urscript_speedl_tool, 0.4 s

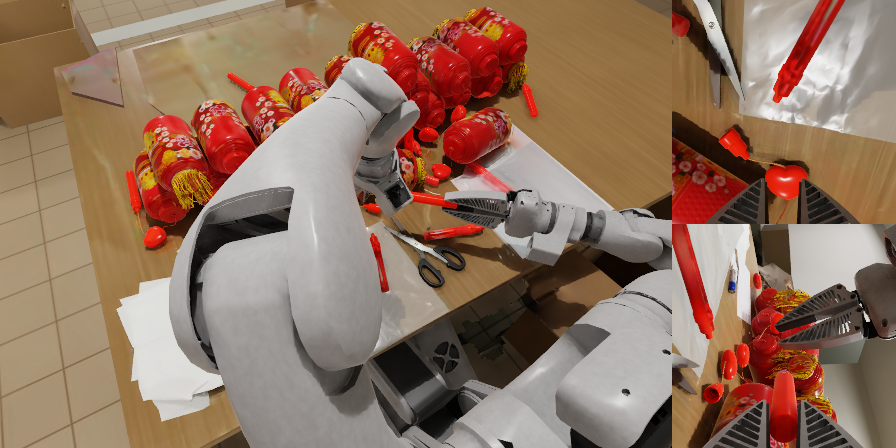R 229 633 508, -96 5 28, -3 -100 8, 20. L 38 634 516, -5 94 34, -80 16 -57, 22. Camera 749, 0 81 58, 100 0 0

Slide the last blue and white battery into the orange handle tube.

speedl(in_tool([0.000, 0.000, 0.000, 0.00, 0.00, 0.00]), a=5) # right
rq_move(255) # right
speedl(in_tool([-0.009, 0.045, 0.007, 0.04, 0.03, 0.43]), a=5) # left
rq_move(205) # left
